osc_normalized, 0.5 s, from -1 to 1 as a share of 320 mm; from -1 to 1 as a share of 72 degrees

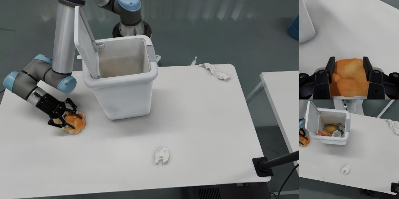R 639 51 40, 4 87 -48, 100 -5 0, 47. Camera 797 476 864, -43 -19 -88, -42 91 1

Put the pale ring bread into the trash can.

[0.009, -0.111, 0.000, 0.000, 0.000, 0.000, -0.09]
